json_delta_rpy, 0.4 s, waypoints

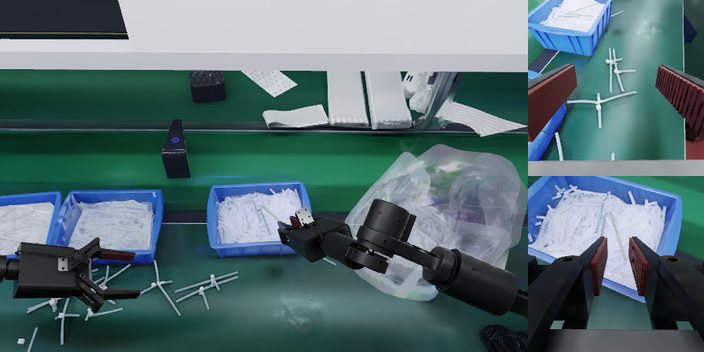R 585 19 112, 63 33 -70, 47 -88 1, 23. L 429 335 142, 27 -78 -57, -94 -33 0, 79. Camera 27 46 973, 63 3 -78, 4 -100 -1

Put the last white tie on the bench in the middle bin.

{"right": {"position": {"x": -17.6, "y": -34.0, "z": 11.1}, "rotation": {"roll": -9.7, "pitch": 18.5, "yaw": 5.0}, "grip": 0.44}, "left": {"position": {"x": 0.1, "y": -0.1, "z": 0.0}, "grip": 0.95}}
